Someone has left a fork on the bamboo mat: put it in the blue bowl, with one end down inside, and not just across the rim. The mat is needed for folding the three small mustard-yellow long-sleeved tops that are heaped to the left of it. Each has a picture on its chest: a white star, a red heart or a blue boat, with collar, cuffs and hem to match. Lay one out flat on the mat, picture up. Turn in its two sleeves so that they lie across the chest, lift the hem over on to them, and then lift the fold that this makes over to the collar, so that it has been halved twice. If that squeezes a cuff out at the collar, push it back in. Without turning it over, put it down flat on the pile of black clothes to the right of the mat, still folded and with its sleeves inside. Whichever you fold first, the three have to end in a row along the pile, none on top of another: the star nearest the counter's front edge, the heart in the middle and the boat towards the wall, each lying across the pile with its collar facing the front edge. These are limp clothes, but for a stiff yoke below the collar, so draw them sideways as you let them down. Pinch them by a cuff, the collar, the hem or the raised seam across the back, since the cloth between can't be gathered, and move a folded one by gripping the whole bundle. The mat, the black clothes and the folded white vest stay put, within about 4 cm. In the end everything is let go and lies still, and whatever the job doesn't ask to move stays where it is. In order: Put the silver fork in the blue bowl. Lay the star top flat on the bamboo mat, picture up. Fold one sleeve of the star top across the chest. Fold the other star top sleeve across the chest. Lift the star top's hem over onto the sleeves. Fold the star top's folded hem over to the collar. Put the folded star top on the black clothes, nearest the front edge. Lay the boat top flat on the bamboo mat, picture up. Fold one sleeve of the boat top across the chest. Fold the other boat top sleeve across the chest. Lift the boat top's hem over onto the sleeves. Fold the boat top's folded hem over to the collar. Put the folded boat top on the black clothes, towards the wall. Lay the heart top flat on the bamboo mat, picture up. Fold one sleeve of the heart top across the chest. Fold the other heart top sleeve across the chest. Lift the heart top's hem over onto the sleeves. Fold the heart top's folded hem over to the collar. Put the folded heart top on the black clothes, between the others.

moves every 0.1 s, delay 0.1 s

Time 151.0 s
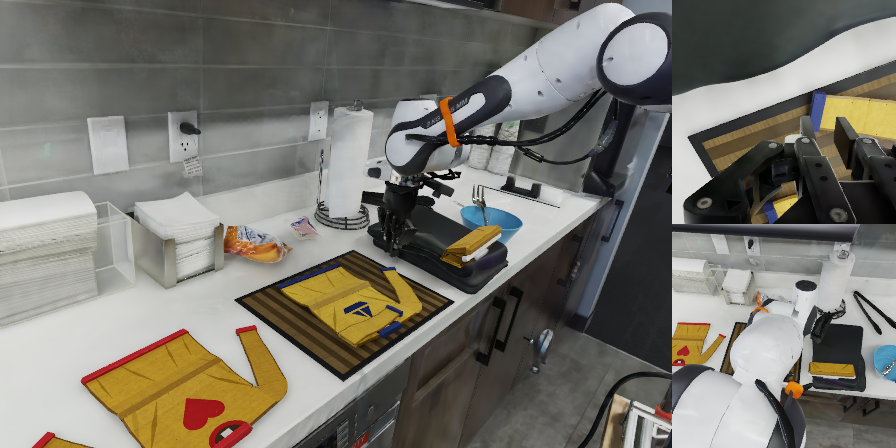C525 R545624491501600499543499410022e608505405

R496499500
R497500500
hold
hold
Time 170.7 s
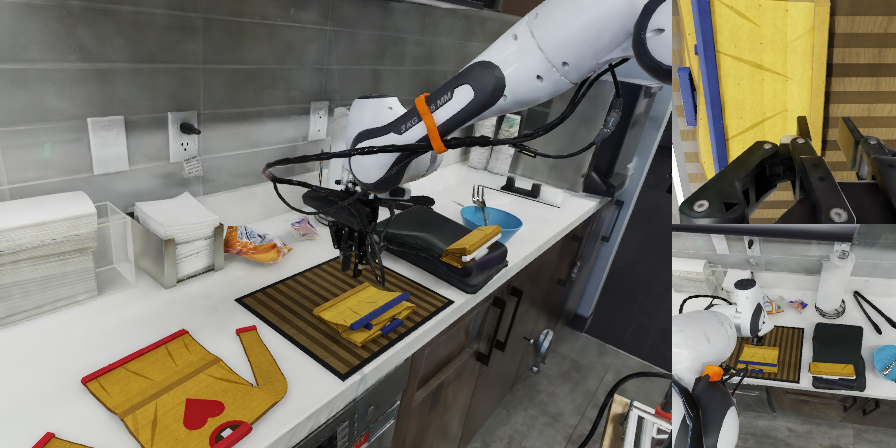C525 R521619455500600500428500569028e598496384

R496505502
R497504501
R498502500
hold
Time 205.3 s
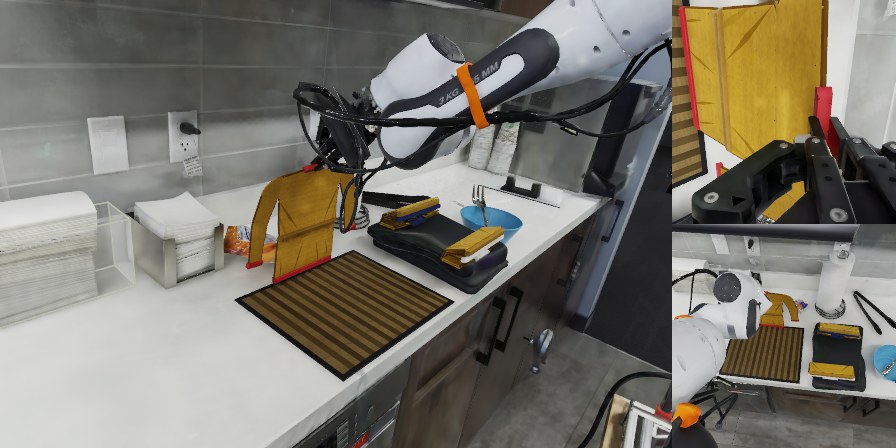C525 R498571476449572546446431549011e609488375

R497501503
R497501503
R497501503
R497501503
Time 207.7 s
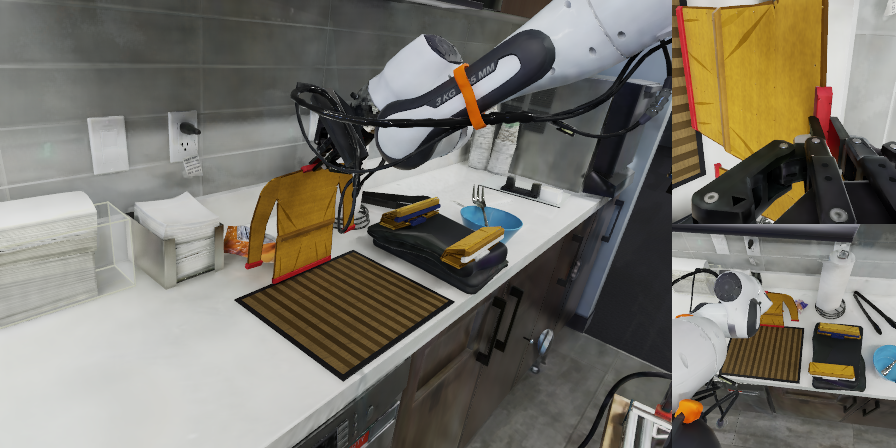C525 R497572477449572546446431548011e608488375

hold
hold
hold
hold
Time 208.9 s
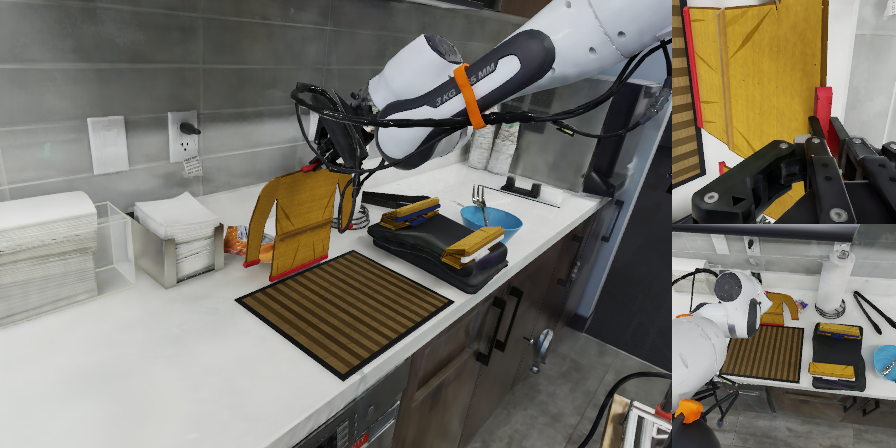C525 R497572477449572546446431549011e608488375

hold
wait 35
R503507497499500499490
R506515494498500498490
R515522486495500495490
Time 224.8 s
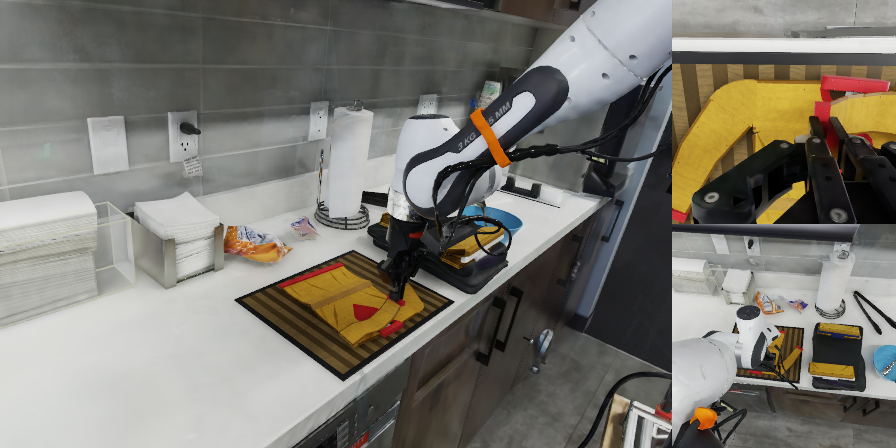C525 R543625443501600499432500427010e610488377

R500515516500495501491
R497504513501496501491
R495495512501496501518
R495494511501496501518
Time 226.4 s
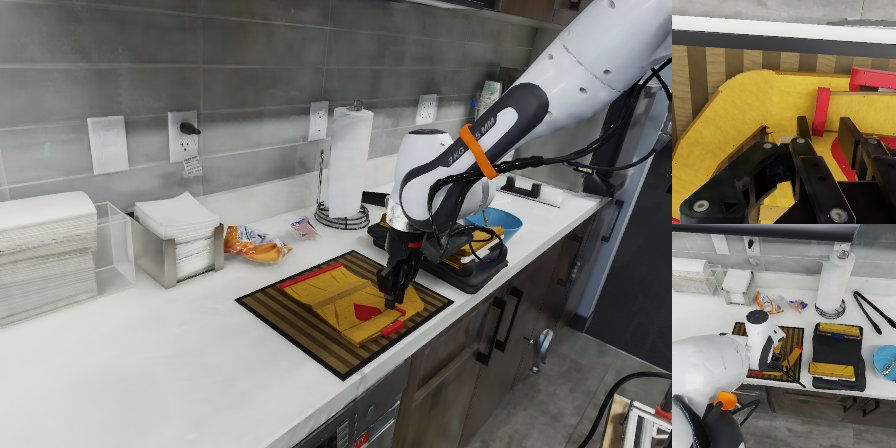C525 R543631448500600499436500424028e607491382

R502465507500495500500
R503472521500483500500
R503481532500472500500
R503492549500459501500
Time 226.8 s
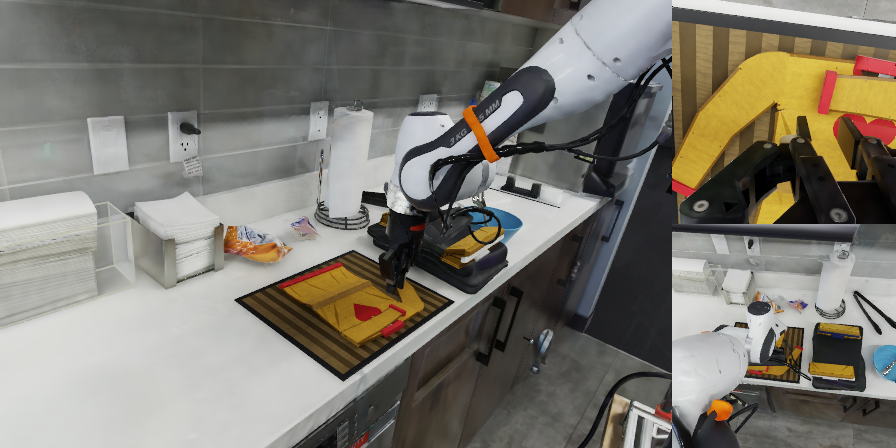C525 R543623452501600500444500417028e609490381

R501501562499451500500
R499507570499446500500
R496511575499444500500
R493512571499447500495
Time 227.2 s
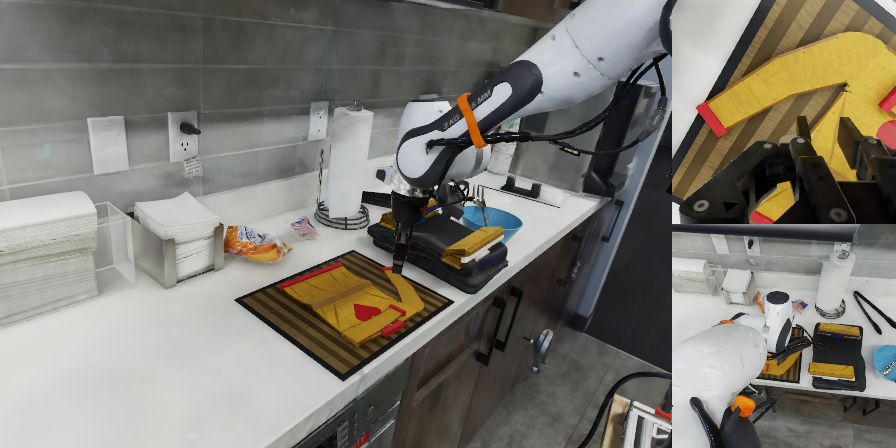C525 R546621468501600500489501401028e609493388

R491511566499451500495
R490508551499462500500
R490506538499471501500
R490503522499483501500
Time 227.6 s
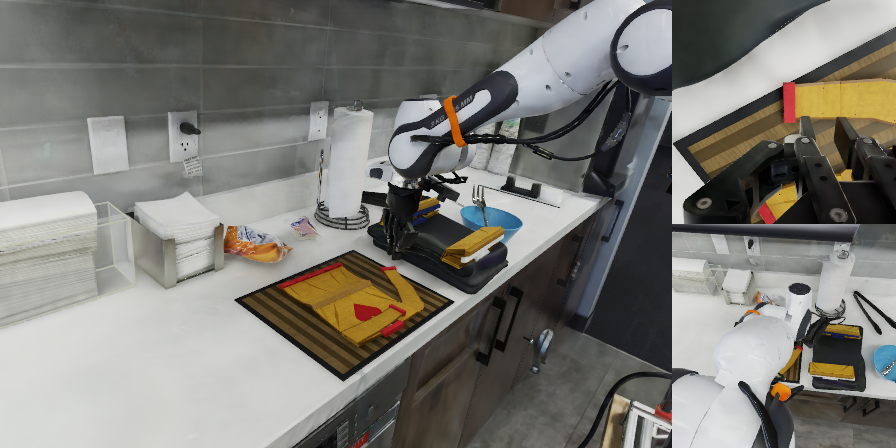C525 R546623486501600500535500406023e608501400

R491501510499490500500
R492499504500495500500
R493498500
R494498500
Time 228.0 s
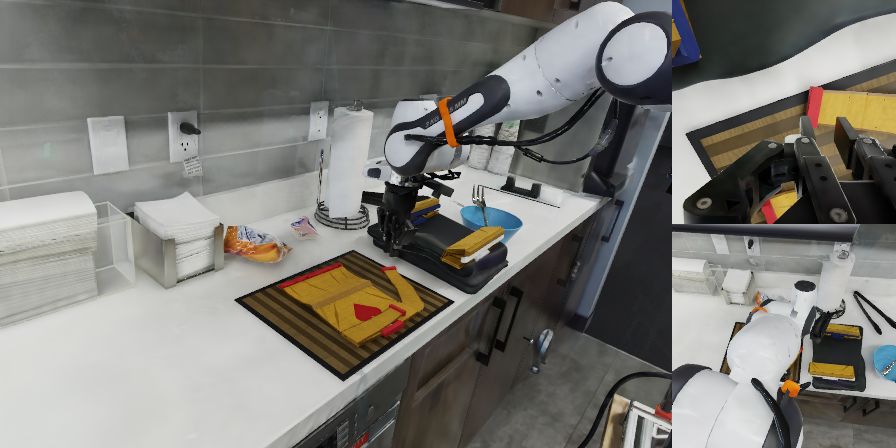C525 R545624490501600500544499410023e607505404

R495499499
R496499499
R497500500
hold
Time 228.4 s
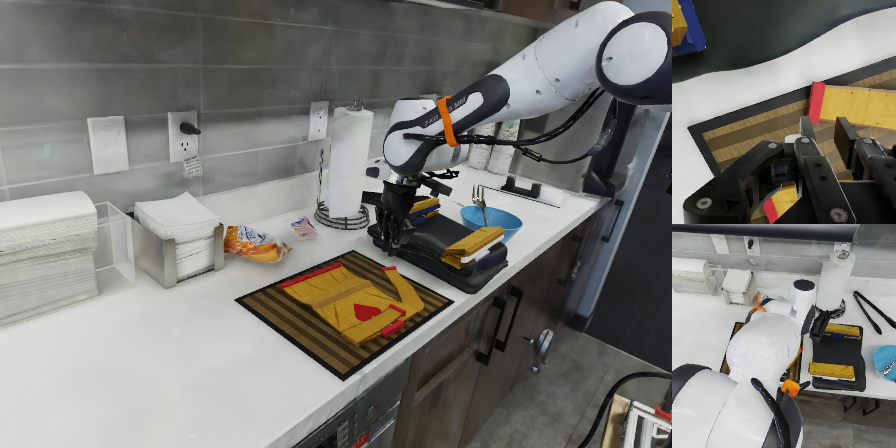C525 R544624490500600500545500411023e607505404

hold
hold
hold
hold
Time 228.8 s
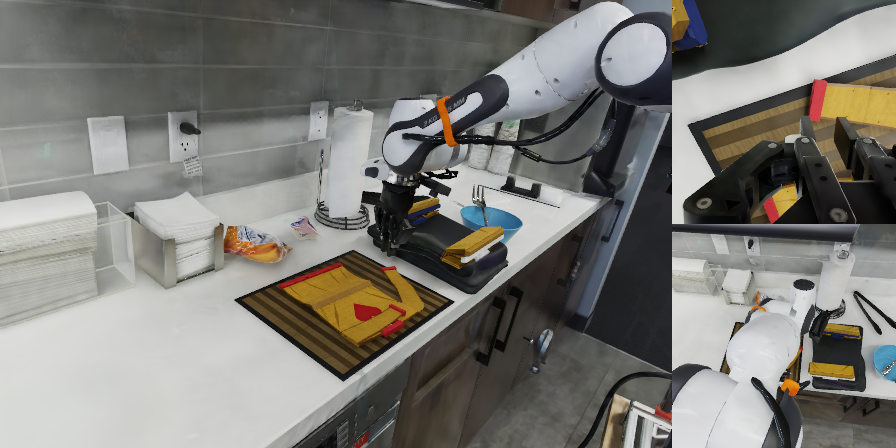C525 R543624490500600500546500411023e607505404

hold
hold
hold
hold
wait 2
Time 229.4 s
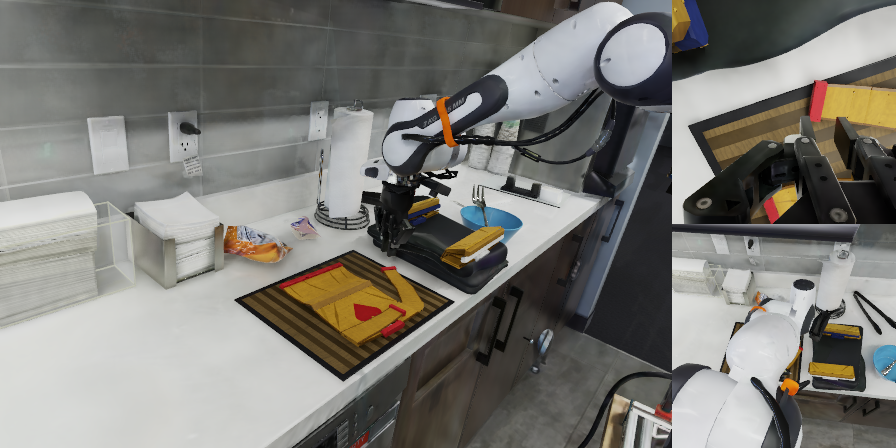C525 R544624491501600500546500411023e606505404

hold
R502507501500504500500
R504514502500508500500
R504520503500511500500
R502524503500512501500
R499523504501509501500
R497521504501507502500
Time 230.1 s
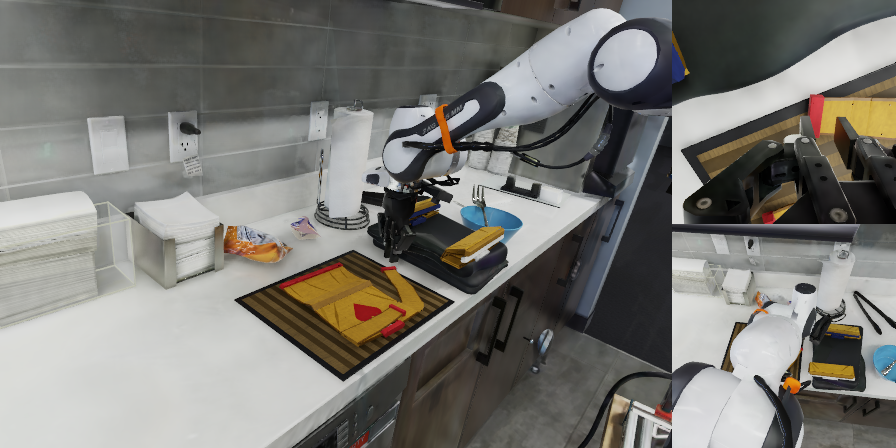C525 R546629491502600499539498408023e606507405

R496518504501505502500
R495516504502504502500
R495511504502503502500
R495507503502503502500
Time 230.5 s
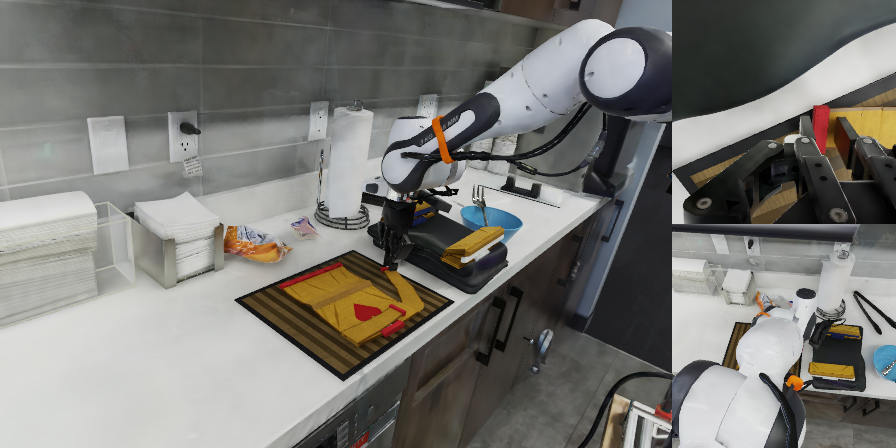C525 R546634491502600498537497407023e605509407

R495503503502503502500
R495503503502503502500
R495503503502503502500
R496503503502502502500
R497504502501502501478
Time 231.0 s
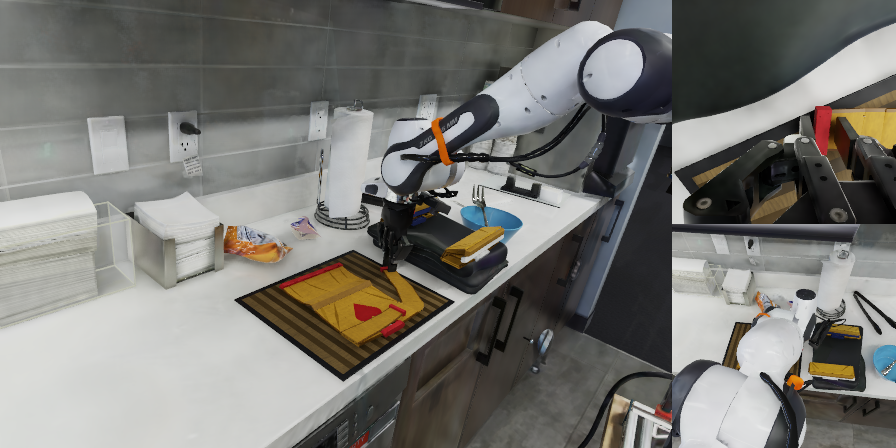C525 R546635491501600499536498407023e605510408

R498504500501501501478
R498504500500501501481
R500505498500500500490
R500505497499500500490
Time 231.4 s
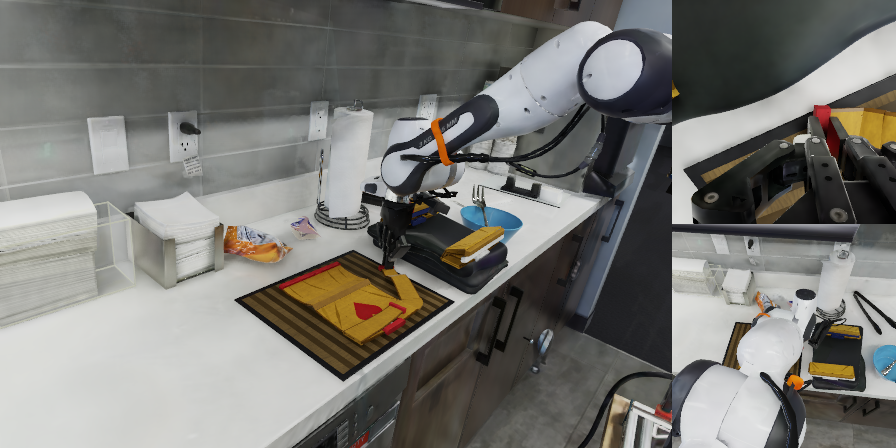C525 R545634492501600500535500406011e605510408

R500504497499500500490
R500504497
R500504497
R500504497
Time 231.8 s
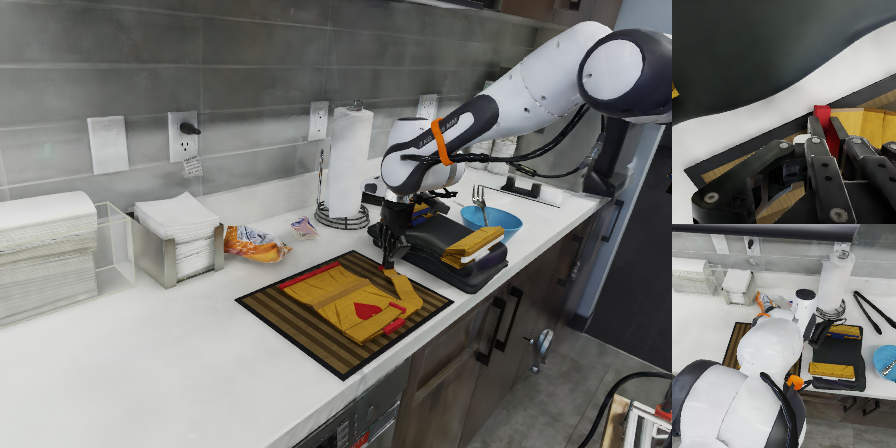C525 R545634492501600500535500406011e605510408

R500504497
R500504497
R500504497
R500504497
R500504497
R500504497
R500504497
R500504497
R500504497
R500504497
R500504497
R500504497
R500504497
R500504497
R503495492499503500490
R506486488499506500490
R512468477499511500490
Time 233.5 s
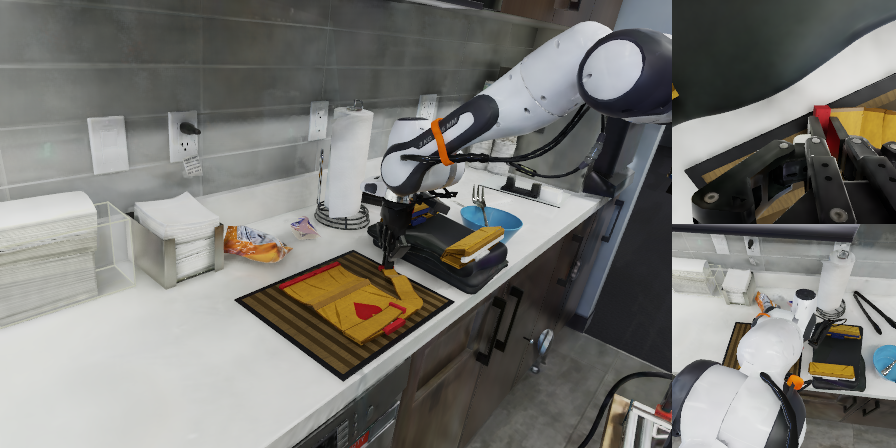C525 R545634492500600500533500406011e605509407

R517450467499515500490
R522436455499521500490
R525427446500526500490
R529429434499531500490
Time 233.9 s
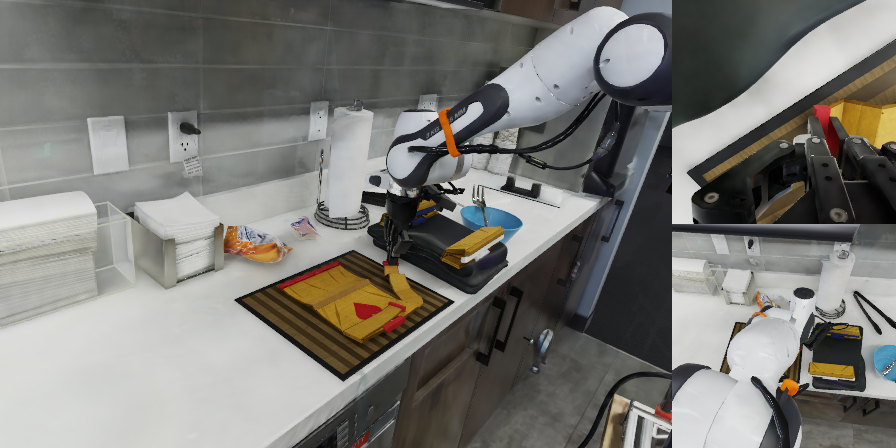C525 R547627488500600500518500402011e607503402

R531434426499535499490
R525446421498537499490
R519456420498538499490
R504472421498539499490
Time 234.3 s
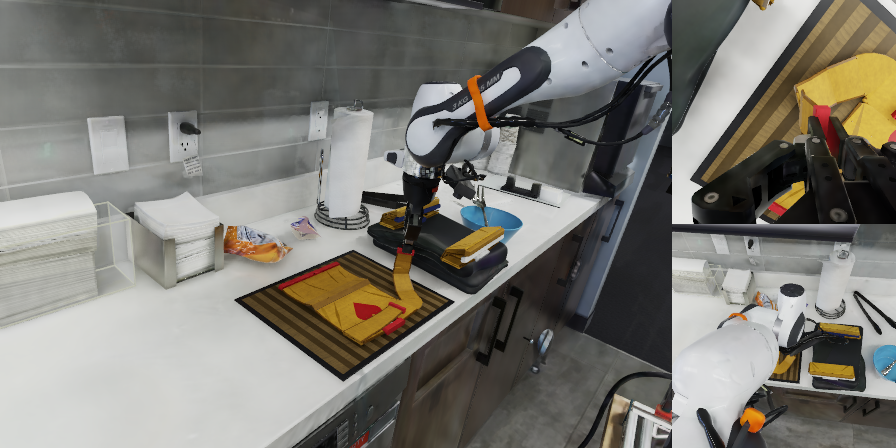C525 R551612472500600501483501401011e613491386

R491484423498539500490
R479499428499538500490
R470509434500537500490
R467521444500530500490
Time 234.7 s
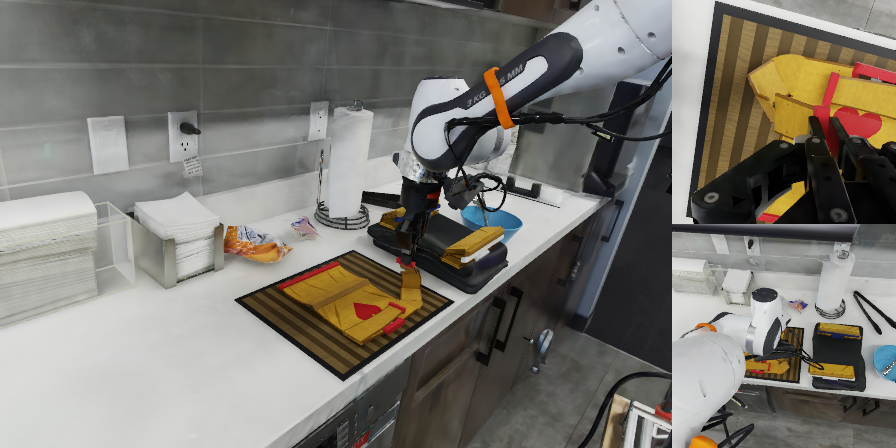C525 R546610452501600500447500415011e615486375

R466530453500522500490
R470536465500515500490
R474540475500511499490
R481538484500507499490
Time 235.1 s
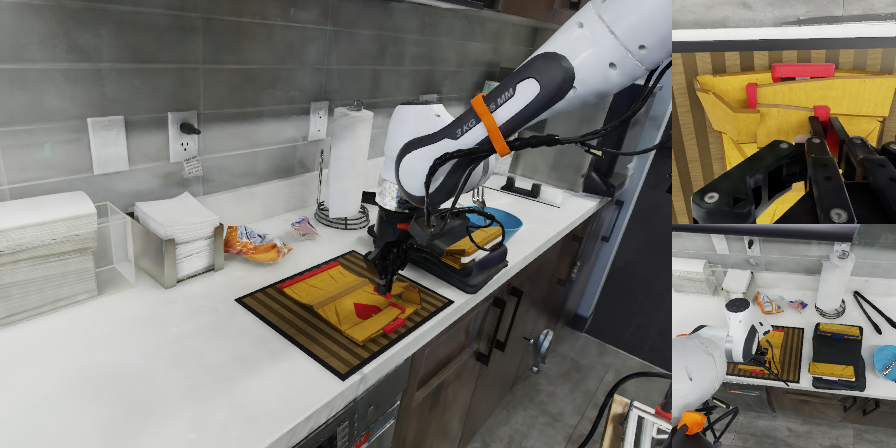C525 R534620437499600499428499430011e611487375

R486533489500503499490
R492519495
R497506500
R499496503501500499517
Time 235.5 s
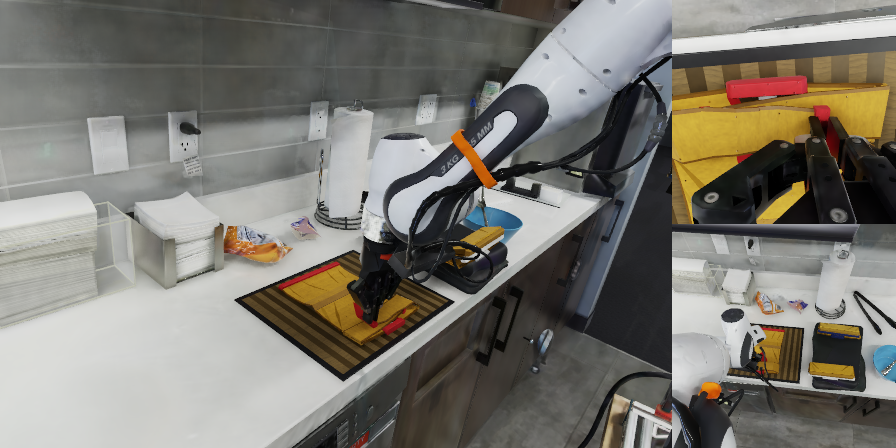C525 R530631433499600498425498433011e605491380

R500494503501500499517
R501494502501499498517
R501494502501499498508
R501494502
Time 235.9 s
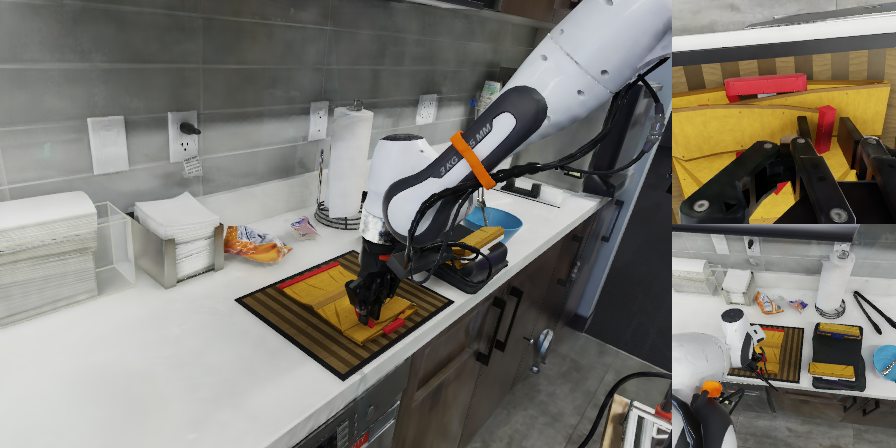C525 R529631433499600499425499434028e605491380

R501495500
R502496499
R502497498
R502497498
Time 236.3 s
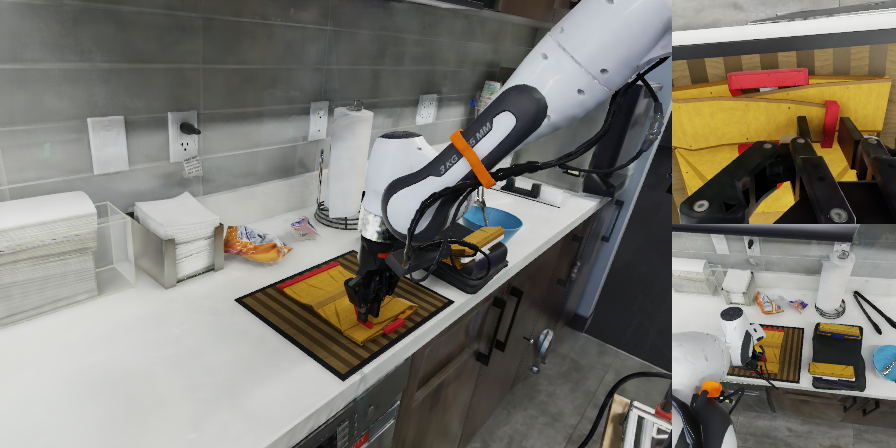C525 R529630434500600500426500433028e605491380

R502498499
R502498499
R502487500
R502477500
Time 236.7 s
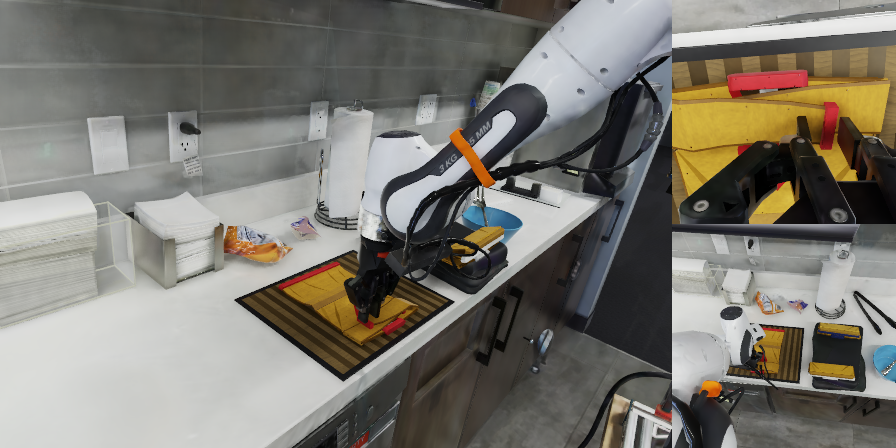C525 R529630433501600499426500433028e605491380

R499470503500503501500
R496468507500506501500
R488477517500520501500
R481488526499533501500
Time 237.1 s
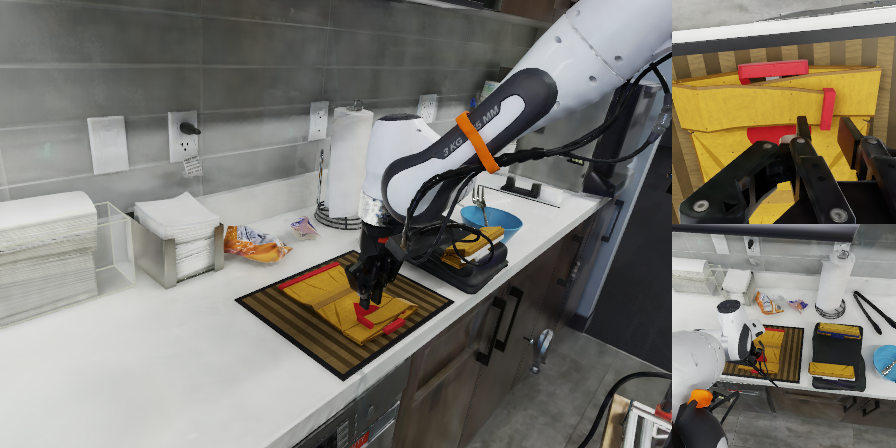C525 R529622435501600501423502436028e607489377

R472499539498545502500
R466508548498552501500
R460515554498555501500
R456519556498557501500
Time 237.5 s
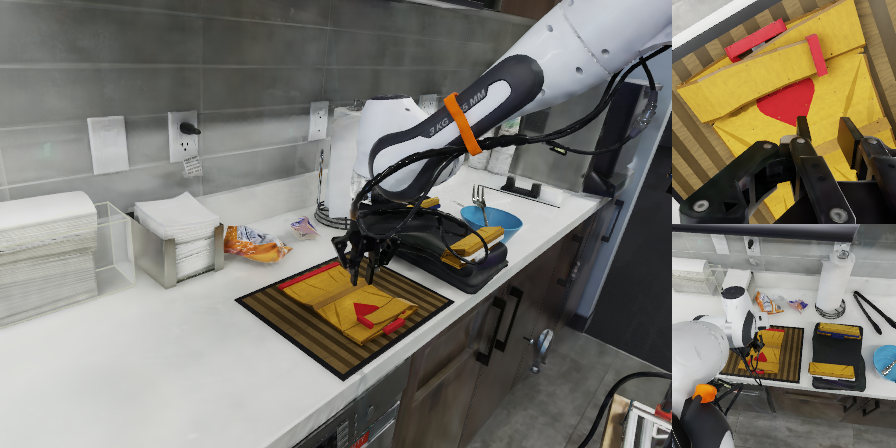C525 R524617445501600501403501475028e604491380

R454520557498558501495
R454519557498559501495
R456518553497554501500
R458517549498549502500
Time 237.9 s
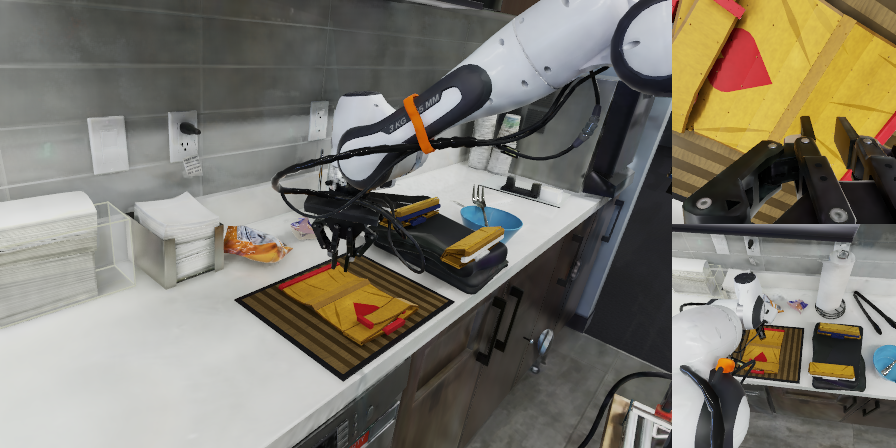C525 R514619461501600502406500533023e595500389

R465515538498537502500
R472514528498527502500
R480512516498516501500
R486510509498509501500
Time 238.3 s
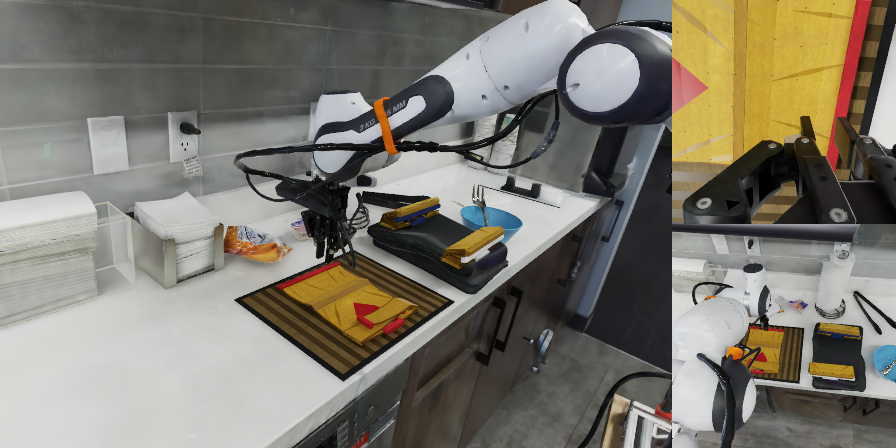C525 R507621471501600501424500565023e587509394

R490508505498505501500
R493507502498503502500
R494507502498502502500
R496507501
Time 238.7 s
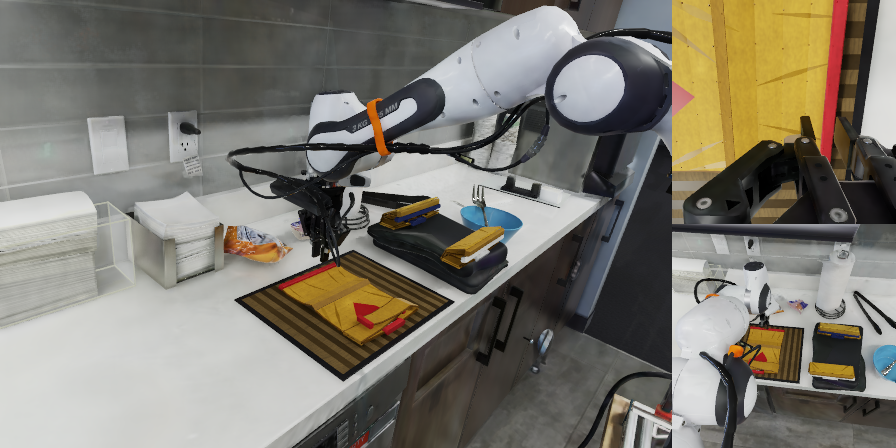C525 R505622473501600501428500570023e585512395

R497506501
R498504501
hold
hold
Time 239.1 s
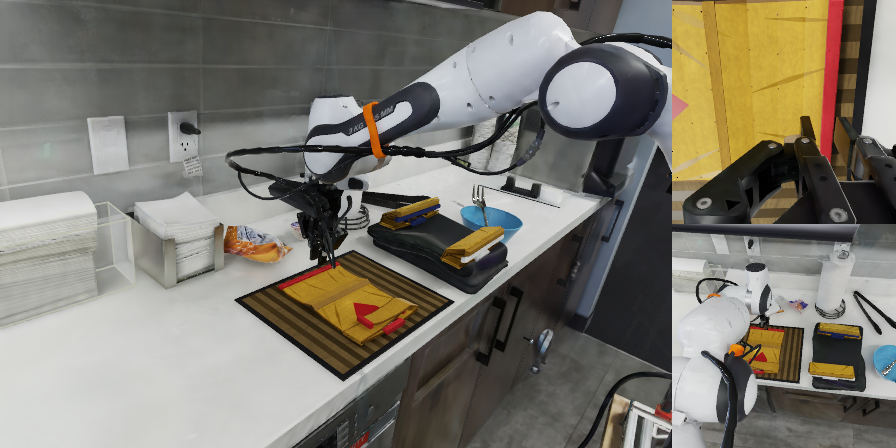C525 R504624473500600500429500571023e584513396

hold
hold
hold
hold
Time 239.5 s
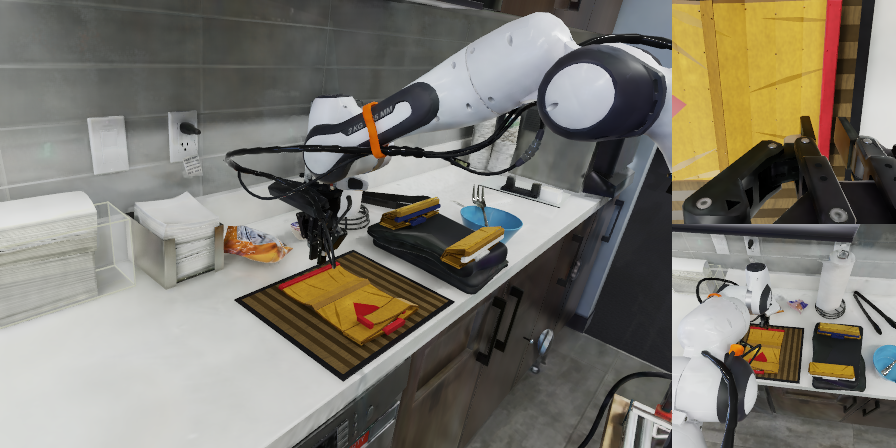C525 R503624473500600500429500570023e584514396

hold
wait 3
R498506502
R495513505500499500500
R493520507
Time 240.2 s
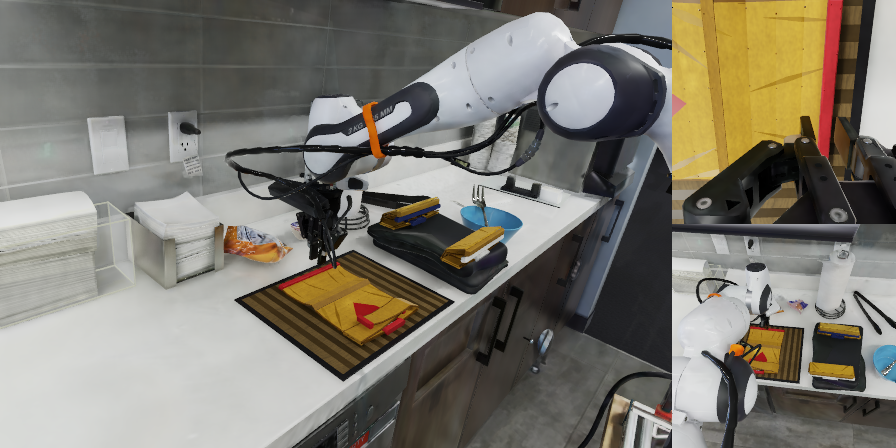C525 R503624473500600500428500570023e584514396

R491525509
R490526509
R491524509
R492522508
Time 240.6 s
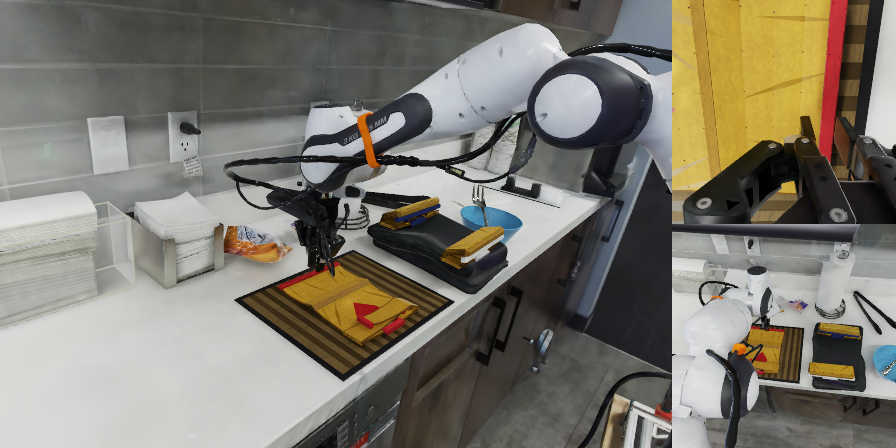C525 R503630474501600499428501569023e582517397

R493519507
R494513506
R494509506
R495505505
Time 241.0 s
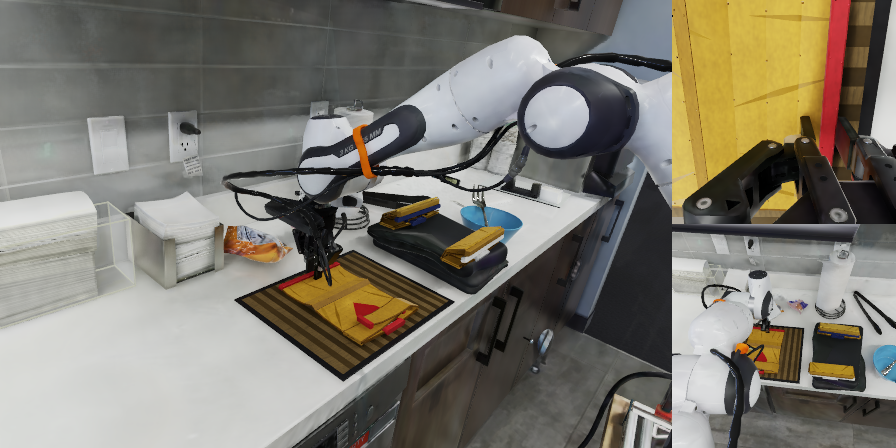C525 R502634474501600499428501569023e581520399

R495504505
R496504504
R496504504
R496504504500500501478
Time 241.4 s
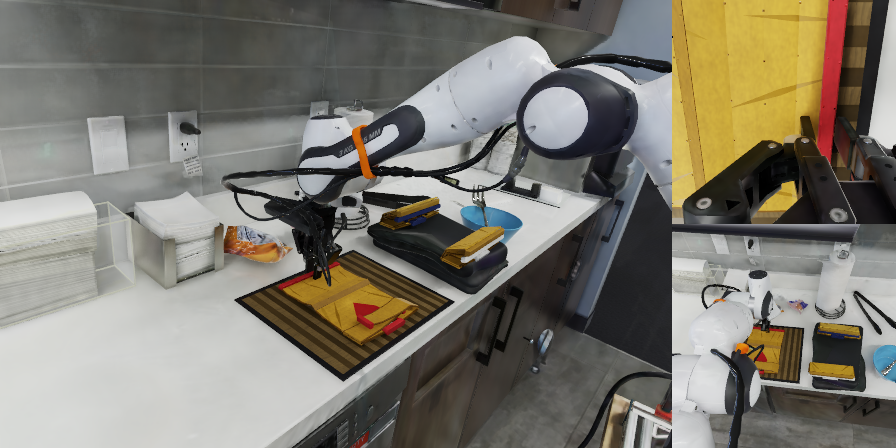C525 R502634475501600499428501569023e581520399

R497504503500500501478
R498505503500500501481
R499506501499500500490
R500506500499500500490
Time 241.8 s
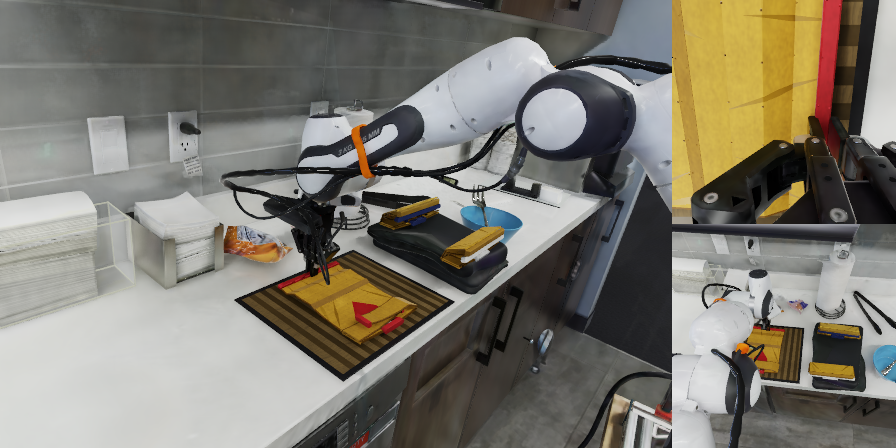C525 R501634476500600500428500569011e581521399

R500506500499500500490
R501506499
R501506499
R501506499
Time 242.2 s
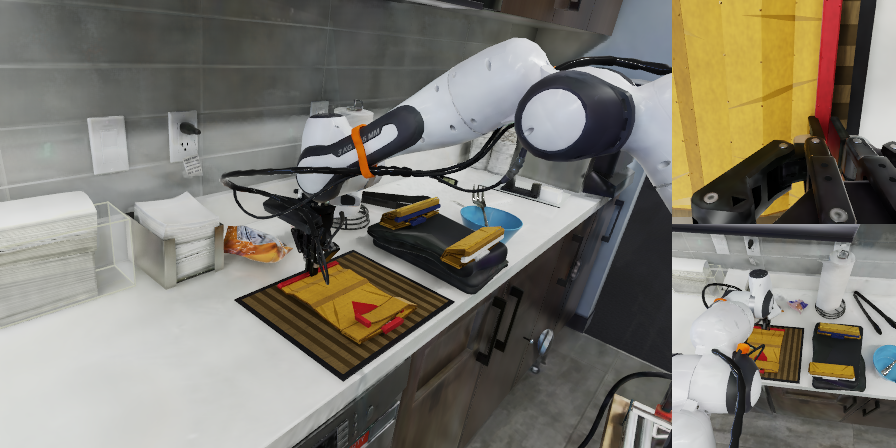C525 R501634476500600500428500569011e581521399

R501506499
R501506499
R501506499
R501506499
R501506499
R501506499
R501506499
R501506499
R501506499
R501506499
R501506499
R501506499
R501506499
R501506499
R504497496
R507489493
R514472486
R521456479
R532444469
R541436459
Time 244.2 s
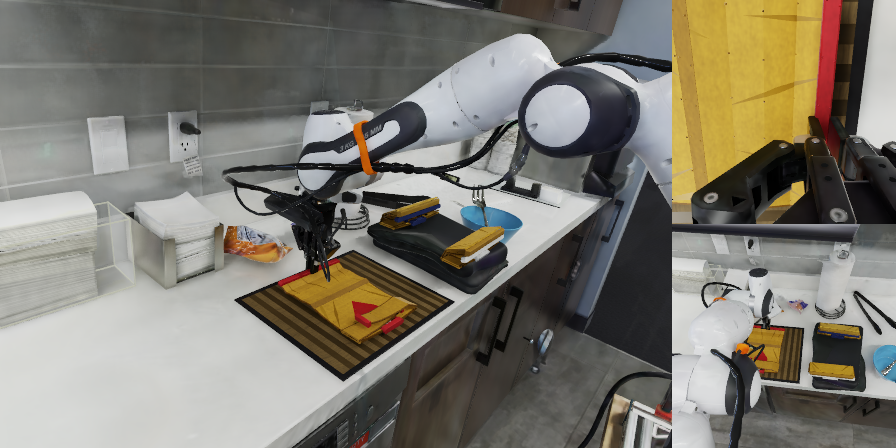C525 R501631476499600500428499569011e582518398

R552440449
R559446442
R564461437
R567474434
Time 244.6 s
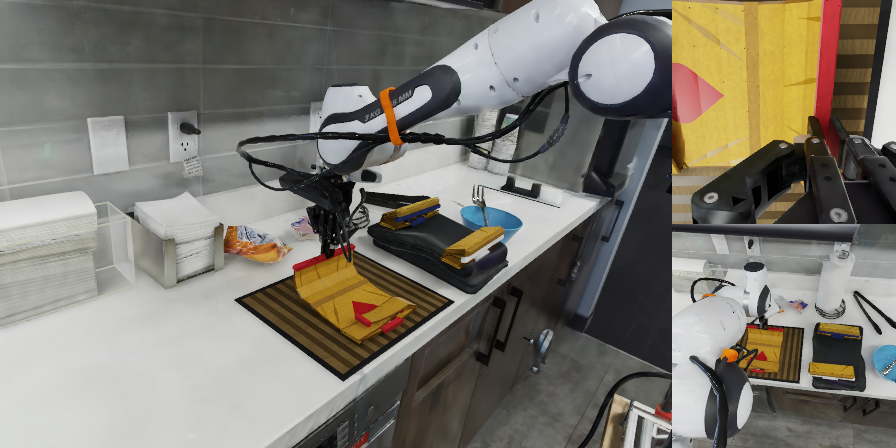C525 R510616467499600500428499569011e590505391

R566491434
R566503435
R560512441
R554517447
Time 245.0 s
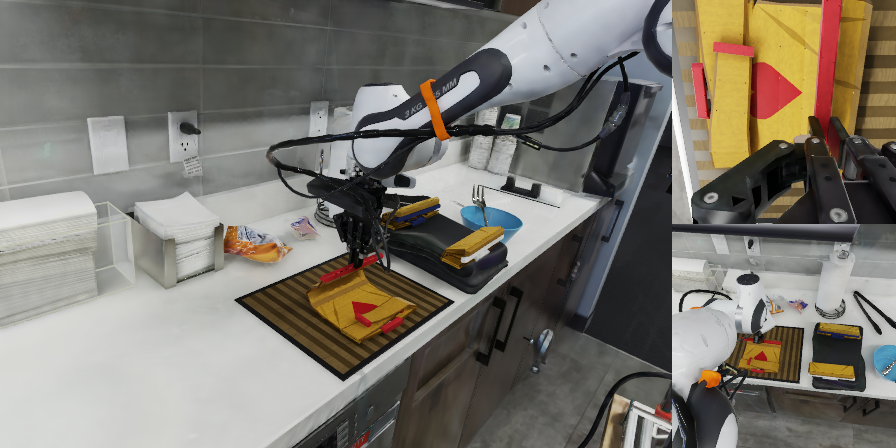C525 R524616454500600498428501569011e600494382

R546520455
R540523461
R533521467
R529518472
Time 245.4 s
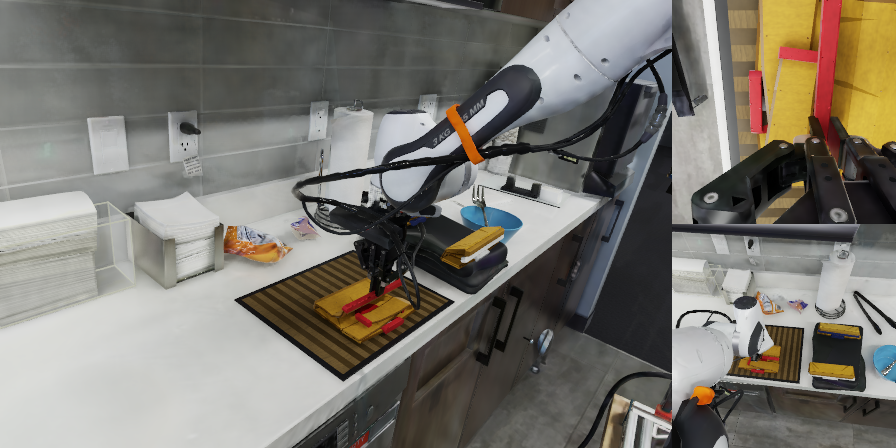C525 R535624444500600498428501569011e605490378

R522508478
R516500483
R515498485501499499517
R515498485500499499517
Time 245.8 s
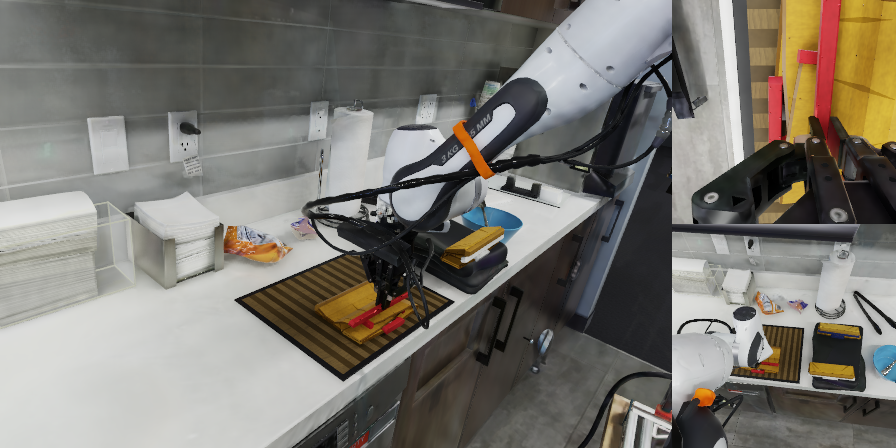C525 R537628441498600499428499569011e605490377

R515498485500499498516
R513496487500499499508
R511495489
R509496491
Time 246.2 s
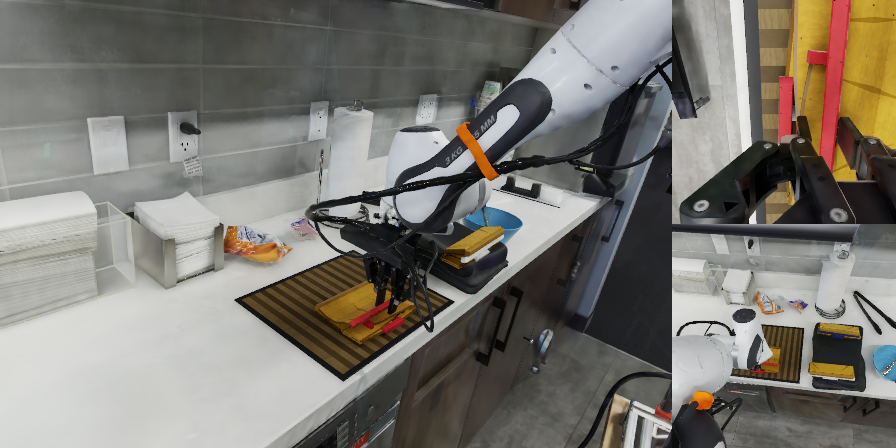C525 R539628439499600499428500569028e606489377

R505497494
R502498498
hold
R499500503
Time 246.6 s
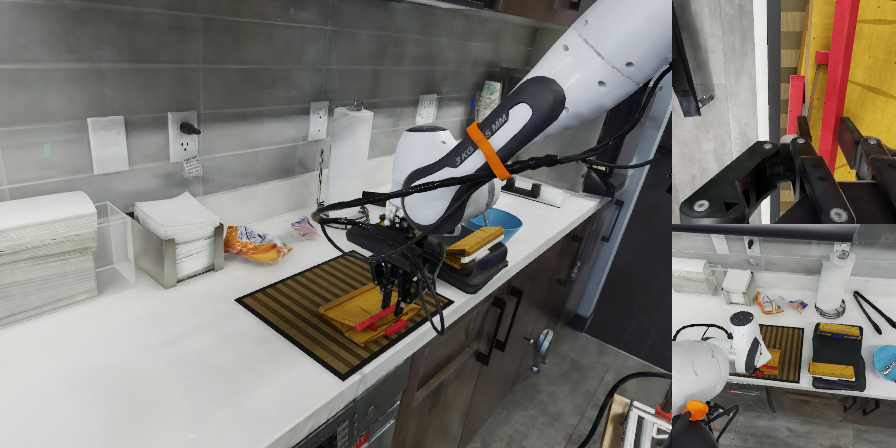C525 R541628437499600499427500569028e608488375

R498500504
R498489504
R498478504
R494471507
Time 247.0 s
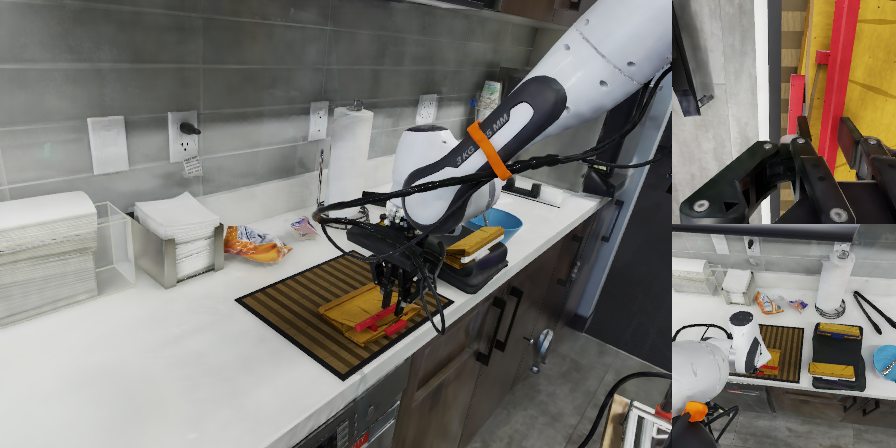C525 R541627437499600499427500568028e609487374

R491467510
R479476520
R469488530
R458500541
